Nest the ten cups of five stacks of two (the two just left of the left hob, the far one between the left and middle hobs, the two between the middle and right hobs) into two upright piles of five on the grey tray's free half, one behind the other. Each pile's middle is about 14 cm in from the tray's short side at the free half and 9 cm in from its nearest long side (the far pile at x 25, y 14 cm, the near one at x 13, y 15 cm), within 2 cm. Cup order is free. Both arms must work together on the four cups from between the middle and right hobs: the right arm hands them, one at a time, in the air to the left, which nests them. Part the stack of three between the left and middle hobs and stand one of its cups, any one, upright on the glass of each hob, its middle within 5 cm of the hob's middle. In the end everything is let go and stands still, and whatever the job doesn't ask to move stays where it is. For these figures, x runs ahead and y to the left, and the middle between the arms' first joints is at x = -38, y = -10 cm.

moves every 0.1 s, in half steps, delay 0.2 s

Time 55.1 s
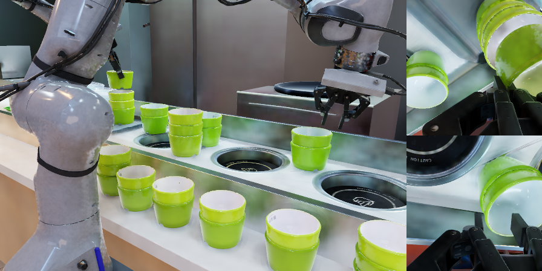C515 R588551476497593537407483533040e477461427 L415531606530593523476484596006e308446515

hold
hold
hold
hold
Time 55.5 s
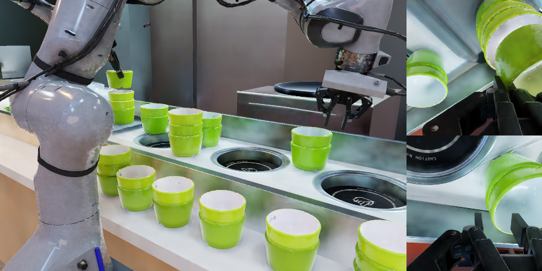C515 R589551476499593537408484535040e477462428 L415531606530592524475484595006e308446515

R497500497
R497500497
R497500497
R496500499
R496500499
R495520505 L502522500
R494534512 L502538500
R495542515 L502550500
R499536515 L504542501
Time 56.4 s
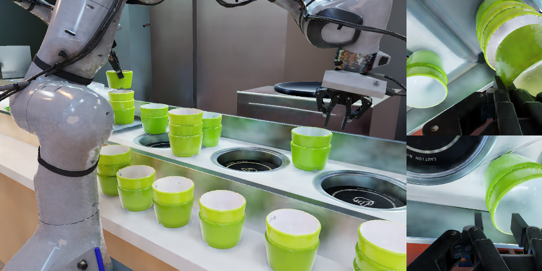C515 R589552476499593537408484536040e477462428 L415532606530592524475484595006e308446515

R502532516 L507538505500500498495
R501528514 L507534505
R501524514 L507532505
R501524512 L507530505
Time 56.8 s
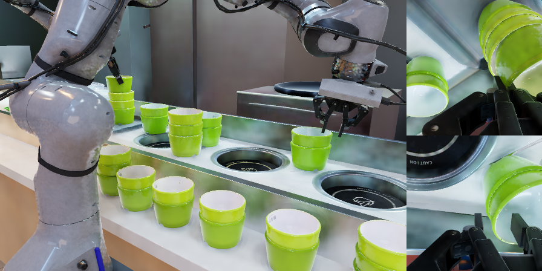C515 R589557478498593537408484537040e477463429 L414537605530592524475483595006e309447515

R503522512 L507528505
R503522512 L509526504
R503520512 L509526504
R502518510 L509524502
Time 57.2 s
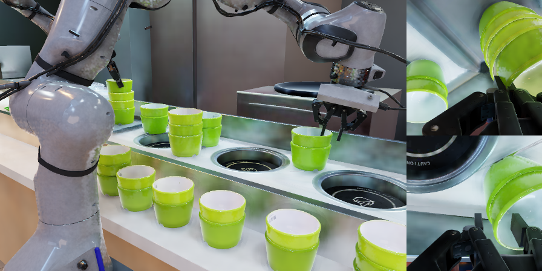C515 R589560479499593537409484537040e478464430 L414541606531592524475483595006e310447516

R502514508 L507518503
R501508506 L507512503
R501506506 L507508503
R501504506 L507508503
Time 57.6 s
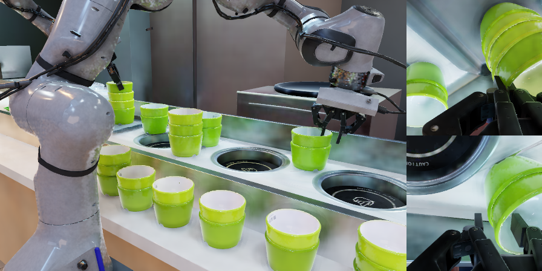C515 R589562479499593537409484537040e479464431 L415543606531592524475483595006e310447517

R501504504 L507508503
L507506503
L507504503
L507502503
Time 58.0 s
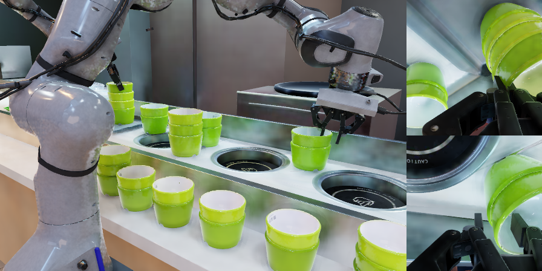C515 R588562480499593537408485536040e479464431 L415544606531592524475483595006e311447517

L507500503
L504500501
L504500501
hold
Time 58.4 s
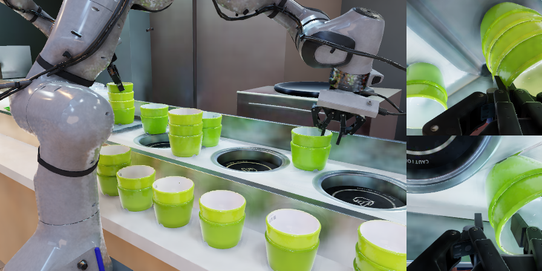C515 R589563480499593537408485535040e479464431 L415544606531592524475483595006e311447518

hold
hold
hold
hold
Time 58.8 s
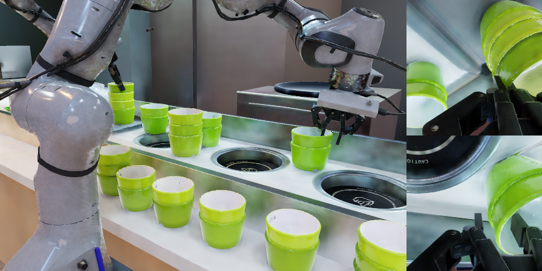C515 R589563480499593537408484535040e479464431 L416544606531592524475483595006e311447518

R500500502500500500460 L498498498500500498534
R500500502500500500460 L498498498500500498534
R500500502500500500463 L492482494500500498532
R500500502500500500474 L486468491500502500522
R500500500500500500484 L479440480500502500513
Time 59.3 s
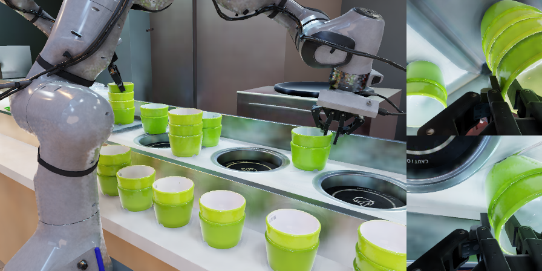C515 R589563480499593537408484535021e479465431 L416544606531592524474484595023e311447518

R500500500500500500494 L471420470
R500500500498500500494 L471432472
R500482500498500500494 L483440461500506502500
R502462500 L495452452498510502500
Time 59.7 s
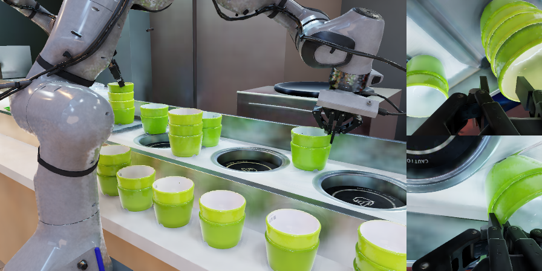C515 R589563480499593538408484535006e479465431 L415537605532592524475484595040e309447515

R500432500 L512466444498514502500
R498408498 L523472439498518502500
R492416492 L518482453498514502500
R480408494497496505494 L521486454498514502500
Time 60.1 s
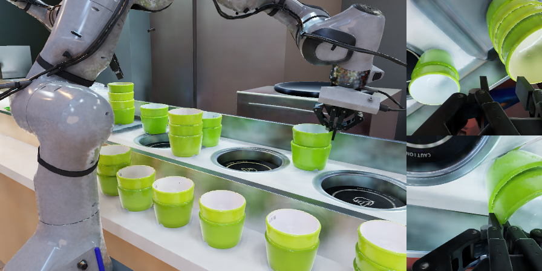C515 R590559481500592538407486535006e479464431 L417530599533592523479484596040e306446511

R470406496497494505494 L523488456500514502500
R471420498495494505494 L520490461500512502500
R454432512495486505494 L527488455498514502500
R434446527495478505494 L532488450498516502500
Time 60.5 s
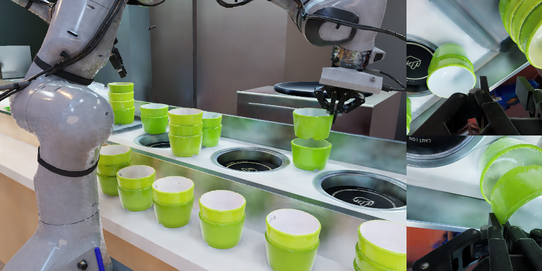C515 R589548483499592539406486532006e477462429 L422528592535592520486484598040e306446510

R419460541495472505494 L537486447498518502500
R412466546495468503494 L543486443498518502500
R408470547494464501494 L545488443498518502500
R407472541494464501494 L547490444498518502500
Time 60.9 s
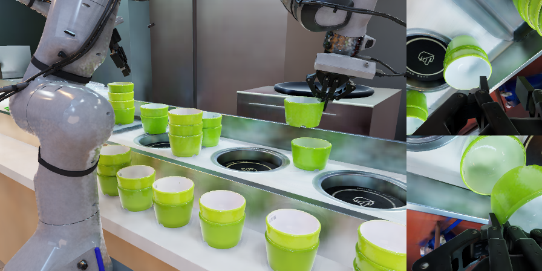C515 R583541489495592539404485523006e474460427 L427526585536592518494483598040e306446510

R404472538496464501494 L549490446499520504500
R404474536497464503494 L549490446499520504500
R401474532497464503494 L550490448499520504500
R401474532497464503494 L550490448498520502500
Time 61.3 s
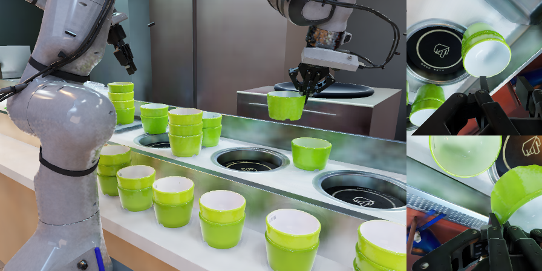C515 R572538499489592537401485506006e471458428 L435524576537592515503483599040e307446510

R403476532496464501494 L550490448498520502500
R403476532494464501494 L550490448498520502500
R402476530494464501494 L552490447499520504500
R404476530494464501494 L552490447499520504500
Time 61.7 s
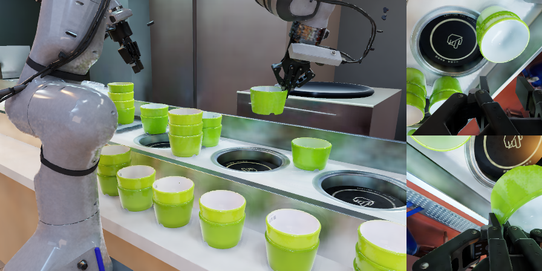C515 R560535508482592535402485489006e468457428 L442521567539592511513483598040e310446510

R406474529496466501494 L552490447499518504500
R408474527496466499494 L552490449499518504500
R410474526496466499494 L553490451501520504500
R410474526494466499494 L551490452501520504500
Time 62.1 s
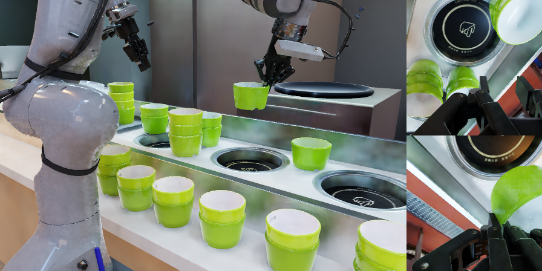C515 R547533516476592531405485473006e465456429 L450519558539592507522484596040e314447512

R410476526494464499494 L551492454501520504500
R412476528494464499494 L551492454503520503500
R416476529494466499494 L554490455503520503500
R418476529494466499494 L554490455503520503500
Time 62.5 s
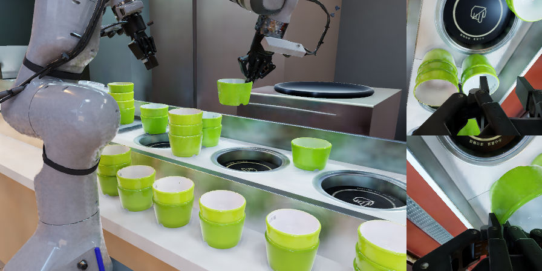C515 R534531524471592527411485457006e462455430 L458517549540592502531484594040e318448513

R420478528493466497494 L554490455503520505500
R421480530493466497494 L554492455503518505500
R421482530493466497494 L554492457503518505500
R423484532493464497494 L556494457503520503500
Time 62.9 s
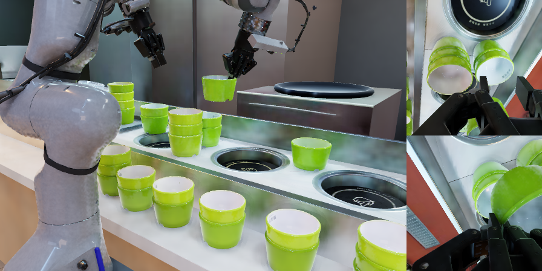C515 R521529532467592523419485443006e460455431 L466515540540592498540485590040e323450515

R451488517493474497494 L541498474503514503500
R458492515493476497494 L538500477503514503500
R464494514493478497494 L534500480505512503500
R464494514493478497494 L532500478505512503500
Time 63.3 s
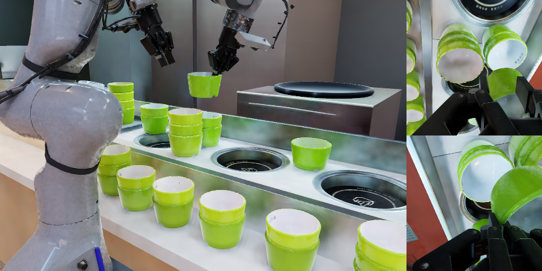C515 R509527538464592518429486432006e458456433 L473514532539592495548485587040e329452517

R475494508493484495494 L524500487505508503500
R479494507493486495494 L520502489503508503500
R482494502493486495494 L519502494503508503500
R484494502493486497494 L517502494505506503500
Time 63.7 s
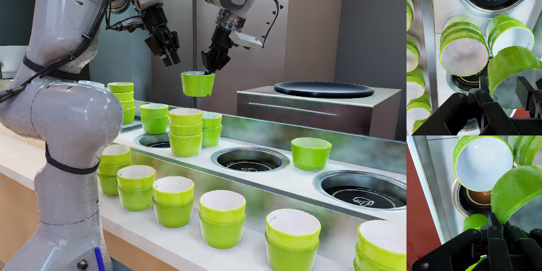C515 R503526542463592515435486426006e458456435 L477514528539592493552485584040e332454518

R486496501491488498494 L515502495505506503500
R490496500491490498494 L513502495505506503500
R490496500493490497494 L512502497505506503500
R492496500493490495494 L512502499505504503500
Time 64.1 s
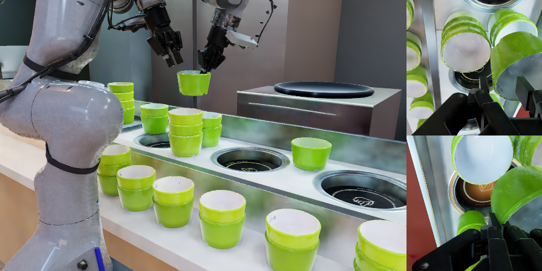C515 R499526544463592513438486423006e457457436 L479513525538592492554485583040e335455518

R489496498493490495494 L512502499505504503500
R495496495493492495494 L508502500
R498496492493494497494 L505502503
R504496489493496497494 L502504508
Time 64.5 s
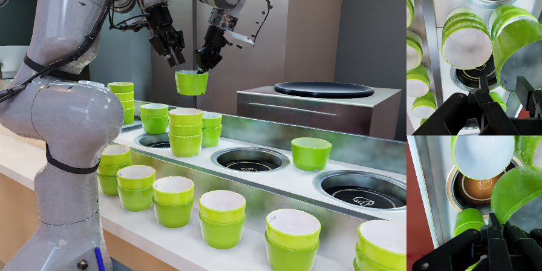C515 R497526545462592512441486421006e457457437 L481513524538592491556485581040e336456519

R506498488491496498494 L500504508
R506498488491496498494 L500504508
R508498488493496497494 L499502506
R506498492495498497494 L501500504
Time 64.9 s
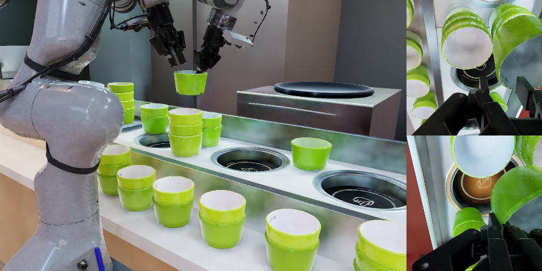C515 R496525545462592511442486420006e457457438 L481513524538592492557484581040e337456519

R505498495
R503498497
hold
hold
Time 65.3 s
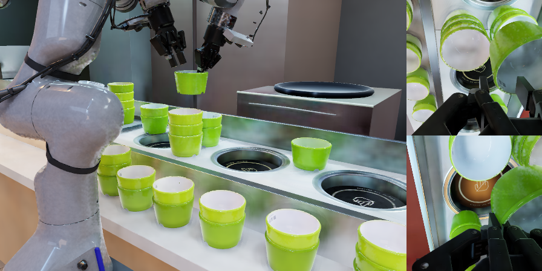C515 R497525544463593509443485419006e457458438 L482514524537593493557483580040e338457519

hold
hold
hold
hold
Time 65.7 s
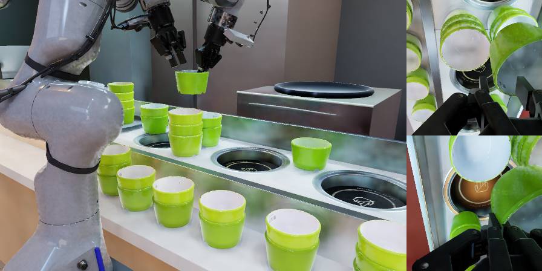C515 R497525544463593508443485419006e458458438 L482514524537593493557484580040e338457519

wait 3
L504520499
L510534498
L513544495500500502500
L513536495
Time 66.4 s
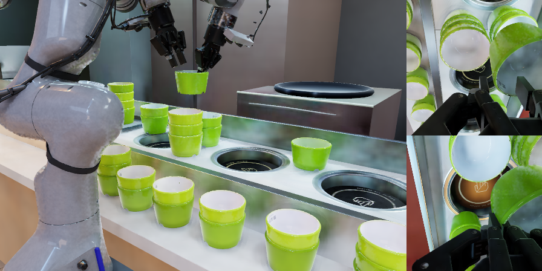C515 R497525544463593508443485419006e457458438 L482514524537593493557484581040e338457519

L515532495
L515524495
L515522495
L515520495
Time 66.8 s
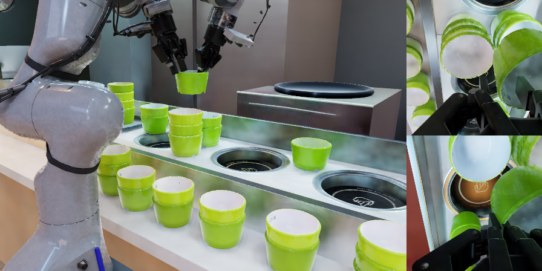C515 R497525544463593508443485420006e457458438 L482520524534594492557486581040e340458520

L515522493
L515522493
L513522493502500498500
L511518493
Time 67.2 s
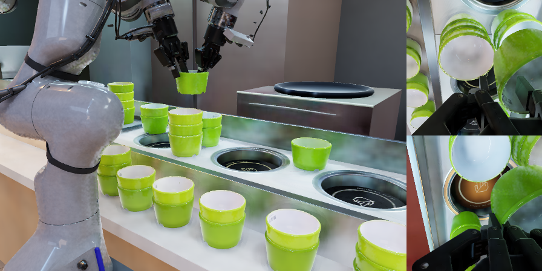C515 R497525544463593508443485420006e457458438 L483522524534594492557486581040e341459521

L509510496
L509504496
L510502498
L509500496
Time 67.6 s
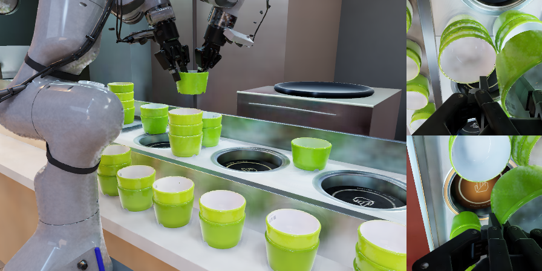C515 R497525544463593508443485420006e457458438 L484525524533594492558486581040e342460521

L509500496
L508502498
L504504499
L500504502
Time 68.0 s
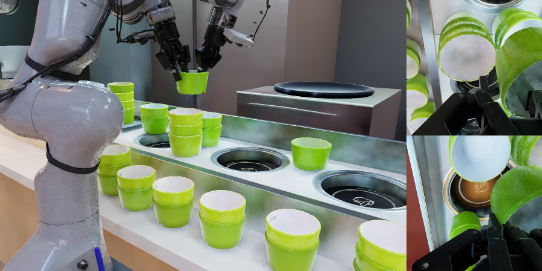C515 R497525544463593508443485420006e457458438 L485524523534594492558486581040e342460521

L498504502
L497502503
hold
hold
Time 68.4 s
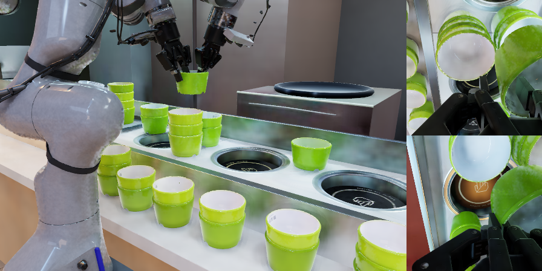C515 R497525544463593508443485420006e457458438 L485525523535593493557485581040e343460521

hold
L498498498
L498498498
L498498498
L498498500500500500460
L498500500500500500460
L498500500500500500464
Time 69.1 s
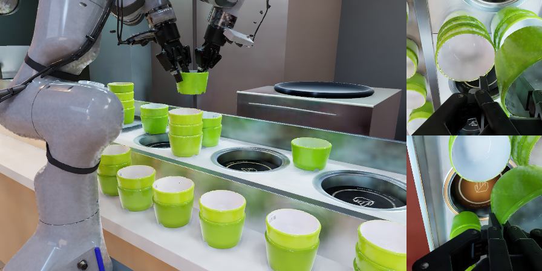C515 R497525544463593508443485420006e457458438 L485525523535593493557485581039e343460521

L498500500500500500474
L498498500500500500483
L498498500500500500493
L498498500500500500494
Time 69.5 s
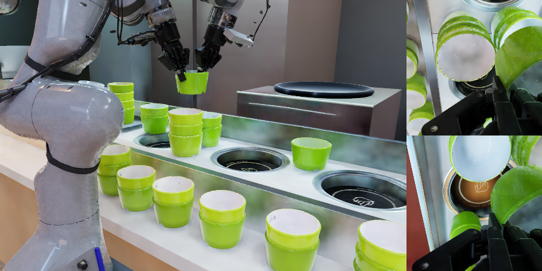C515 R497525544463593508442485420006e457458438 L485525523535593493557485581007e343460521

L498498500500500500494
R500500498500500500534 L498498500500500500494
R500498498500500500534
R505482497500500500532
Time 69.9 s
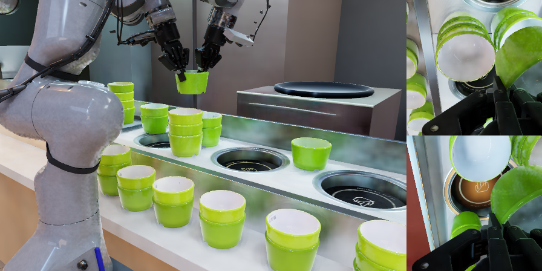C515 R497525544464593509442485420007e457458438 L485525523535593493557485581006e343460521

R511468495500500500522
R523448491498500500513
R534430488
R554434476497508503500 L492498510500496500495
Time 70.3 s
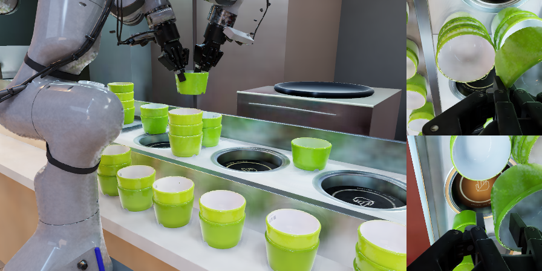C515 R498523544464593509442486420038e457458438 L485525523535593493557485581006e342460520

R568444466496514501500 L482498520500494500495
R578474456496522501500 L467496536500488500495
R578496448497526503500 L457494546500484498495
R576514444497530503500 L447494555498482498495
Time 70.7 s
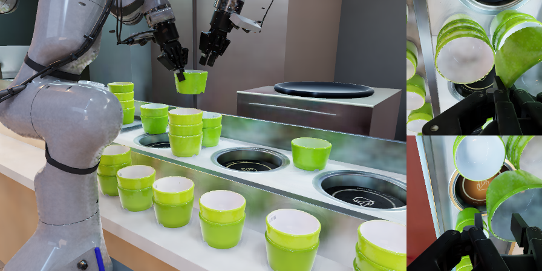C515 R504514541465593512439487422040e459457436 L484525525535594494556484581006e341459520

R569526442497532505500 L439492557498480498495
R565536444499532504500 L435494558498480498495
R562540445499532504500 L435494558498478498495
R562542445500532502500 L435494556498478498495
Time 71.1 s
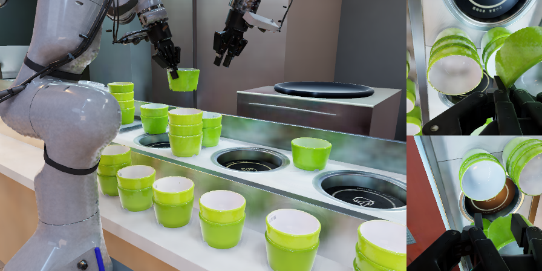C515 R516515533467593515428485432040e461456433 L477524534536593497549484586006e336456520

R562542445500532502500 L436494555498478498495
R560540446500532502500 L436494555498478498495
R560540446500532502500 L438494555498478498495
R560540446500532502500 L441492556500480498495
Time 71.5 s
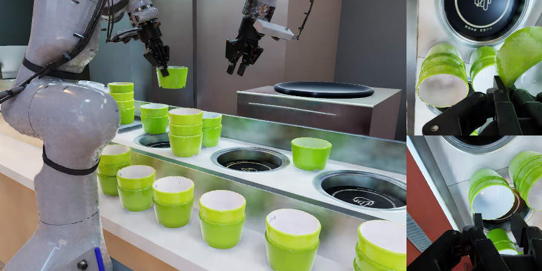C515 R527521525469593519419485444040e461455430 L468523544536593501539484591006e328452518

R562540447502532502500 L443492556500480498495
R562538447502530502500 L442492554497480497495
R562538447502530502500 L444492553497480497495
R562538447500532502500 L445492555497480497495
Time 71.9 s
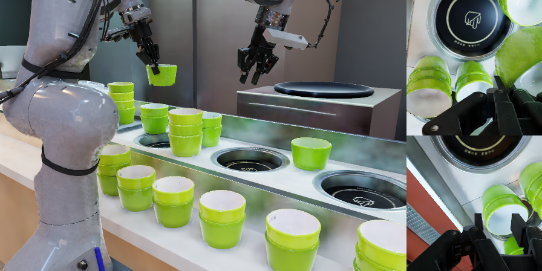C515 R537528517473593524411485457040e462454427 L459522554535593506529483594006e322450516

R562538447500532502500 L445492555500480498495
R564538449500532502500 L447492555500480498495
R564540449502530502500 L449492555500480498495
R567540450502530502500 L449492556497480497495
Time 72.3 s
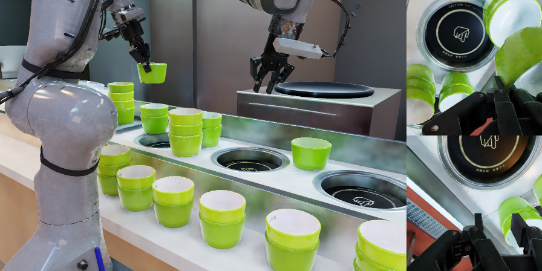C515 R546534509477593528405485471040e463454425 L450521565535593509519484597006e317448515

R569542450500530502500 L449492556497480497495
R571544451500532502500 L449492556499480496495
R573546453500532502500 L451492556499480496495
R576548454498532500500 L453494556500480498495
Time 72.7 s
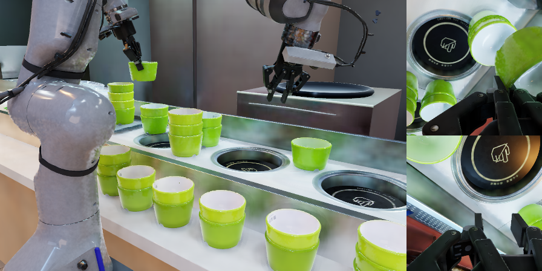C515 R555539500481593532402485486040e465454423 L441521575534593513508484598006e313447513

R576550454498530500500 L453496558500480498495
R578550456498530500500 L454500559500480498495
R578550456500530502500 L454502559500480498495
R580550453500530502500 L454504561500480498495
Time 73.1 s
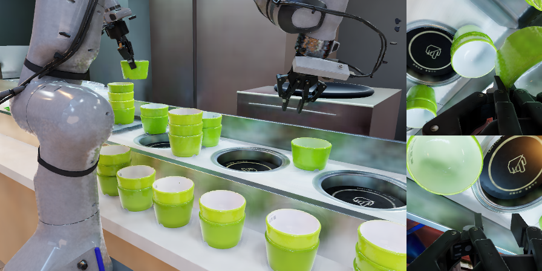C515 R565545492487593535401485502040e467455423 L432520584533593516497484599006e309446513

R579550452498530500500 L454506561502480498495
R560538468498522500500 L470504541502486498495
R556534473498520500500 L473504537502488500495
R554532478498518500500 L477504534502490500495
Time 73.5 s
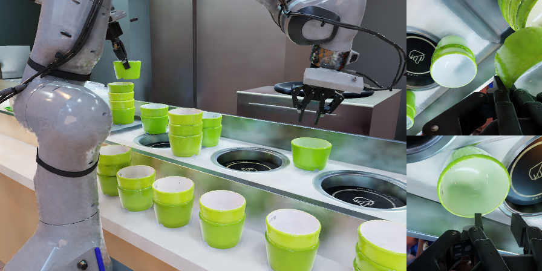C515 R575551484492593537403485516040e471457423 L424521594532593519487485598006e308446513

R554530478498518500500 L477502536502490500495
R546524484498514500500 L484502528502492500495
R544522486500512500500 L487500525502494500495
R543520490500510500500 L490500521502494500495
